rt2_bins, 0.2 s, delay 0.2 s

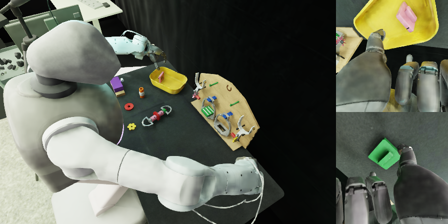R 546 -438 45, 9 -23 -97, -92 -40 1, 78, tips -61 -52 201, -59 -144 201, -27 -79 96, -7 -82 91, 12 -87 82. L 574 371 134, 10 -17 -98, 82 57 -1, 73, tips -60 54 197, -60 141 197, -26 79 97, -7 82 92, 11 86 82. Camera 86 -554 926, 32 54 -78, 86 -51 0

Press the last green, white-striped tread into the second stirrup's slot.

0 128 128 125 128 128 128 41 128 128 128 128 128 128 128 128 128 128 128 128 128 128 128 128 128 128 128 128 128 55 128 128 128 128 128 128 128 128 128 128 128 128 128 128 128
